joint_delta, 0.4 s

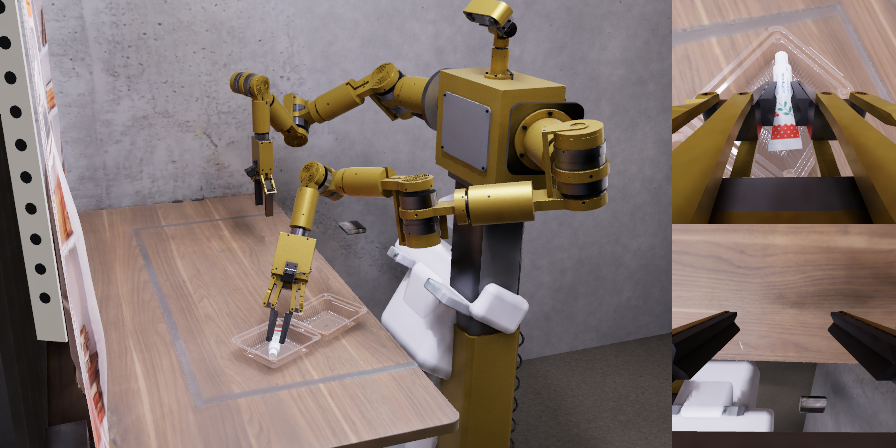R joints -47 40 85 -100 58 135 28, 428 -462 90, 0 0 -100, 2 -100 0, 91. L joints 11 108 9 -27 -57 93 -132, 583 209 44, 37 45 -81, 89 -41 19, 16. Camera 981 1677 856, -32 -88 -34, -94 34 0

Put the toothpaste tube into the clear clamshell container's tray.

L496496524493473494494525
